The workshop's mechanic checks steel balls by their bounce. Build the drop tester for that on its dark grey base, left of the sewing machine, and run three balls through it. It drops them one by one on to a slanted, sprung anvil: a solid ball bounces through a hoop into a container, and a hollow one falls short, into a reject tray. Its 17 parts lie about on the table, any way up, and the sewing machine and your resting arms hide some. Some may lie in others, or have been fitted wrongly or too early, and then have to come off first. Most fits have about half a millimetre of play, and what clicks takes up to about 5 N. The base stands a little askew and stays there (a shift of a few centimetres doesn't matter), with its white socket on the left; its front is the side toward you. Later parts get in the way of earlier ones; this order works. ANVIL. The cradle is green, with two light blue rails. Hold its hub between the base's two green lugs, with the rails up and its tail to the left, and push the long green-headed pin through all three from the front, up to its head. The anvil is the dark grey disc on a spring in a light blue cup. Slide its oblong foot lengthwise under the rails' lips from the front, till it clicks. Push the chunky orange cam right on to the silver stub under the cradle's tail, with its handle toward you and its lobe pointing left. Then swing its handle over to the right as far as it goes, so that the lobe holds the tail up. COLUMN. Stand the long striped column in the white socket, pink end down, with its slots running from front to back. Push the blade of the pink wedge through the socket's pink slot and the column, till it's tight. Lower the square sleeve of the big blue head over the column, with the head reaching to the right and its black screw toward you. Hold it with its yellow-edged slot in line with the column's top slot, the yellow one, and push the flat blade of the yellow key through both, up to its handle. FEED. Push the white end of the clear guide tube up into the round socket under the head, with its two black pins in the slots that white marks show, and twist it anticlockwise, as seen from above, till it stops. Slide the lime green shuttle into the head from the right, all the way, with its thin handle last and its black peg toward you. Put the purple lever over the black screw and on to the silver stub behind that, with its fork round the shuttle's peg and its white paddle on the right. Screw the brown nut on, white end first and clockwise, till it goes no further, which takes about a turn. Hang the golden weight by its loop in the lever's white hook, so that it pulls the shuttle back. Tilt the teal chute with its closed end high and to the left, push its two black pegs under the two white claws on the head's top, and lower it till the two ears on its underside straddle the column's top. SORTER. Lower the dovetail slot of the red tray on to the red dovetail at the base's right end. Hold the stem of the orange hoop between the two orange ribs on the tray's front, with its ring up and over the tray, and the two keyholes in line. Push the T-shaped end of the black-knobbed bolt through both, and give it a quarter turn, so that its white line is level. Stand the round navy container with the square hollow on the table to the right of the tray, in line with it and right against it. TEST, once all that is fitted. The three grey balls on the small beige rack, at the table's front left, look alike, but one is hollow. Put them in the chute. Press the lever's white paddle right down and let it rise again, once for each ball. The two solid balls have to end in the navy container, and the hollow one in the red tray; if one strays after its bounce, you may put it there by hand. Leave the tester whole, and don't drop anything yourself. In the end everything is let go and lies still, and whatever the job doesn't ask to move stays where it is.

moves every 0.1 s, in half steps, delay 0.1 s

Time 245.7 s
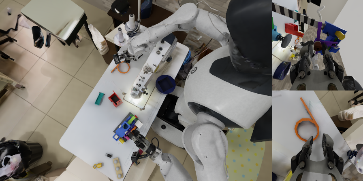C576 R473739374454589502468481593031e569645389 L490694236420501560480405475025e568627164

L488504498480498519490e565540517
L492504497481498516490e576542523
L493502492479498517490
L494500491478498515490
L495500493478496515490e554524526
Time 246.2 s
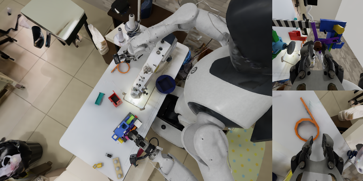C576 R473739374454589502468481593031e569645389 L490694237420498560497400494025e582635169

L495498493480496515490e558530531
L493498494481496516490
L494498496481498518490
L492500497481498518490
L490502497481498518490
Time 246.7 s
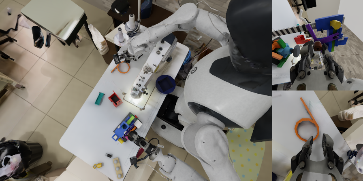C576 R473739374454589502468481593031e569645389 L490694237420498560512401512025e591640174

L500500500500500500490
L500500500500500500490
hold
hold
hold
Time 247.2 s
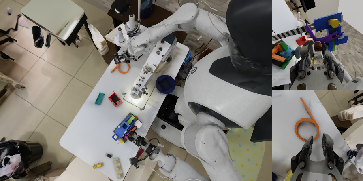C576 R473739374454589502468481593031e569645389 L490694237420497560516403517025e593641176

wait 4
L498500501500500500518
L498500501500500500518
L498500501500500500515
hold
hold
